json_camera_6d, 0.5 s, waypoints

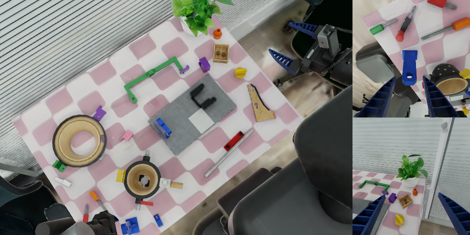R 307 -224 963, -77 -50 40, 61 -76 22, 102. L -161 320 946, 24 16 96, -29 -93 23, 51. Camera 1120, 0 -25 -97
{"right": {"position": [0.307, -0.224, 0.963], "rotation": [-0.190, -0.416, -0.889, 0.612, -0.759, 0.224], "gripper": 0.102}, "left": {"position": [-0.161, 0.320, 0.946], "rotation": [-0.925, 0.336, 0.178, -0.292, -0.928, 0.233], "gripper": 0.051}}

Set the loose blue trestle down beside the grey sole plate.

{"right": {"position": [0.307, -0.224, 0.963], "rotation": [-0.190, -0.416, -0.889, 0.612, -0.759, 0.224], "gripper": 0.102}, "left": {"position": [-0.148, 0.327, 0.988], "rotation": [-0.934, 0.303, 0.188, -0.256, -0.937, 0.238], "gripper": 0.049}}
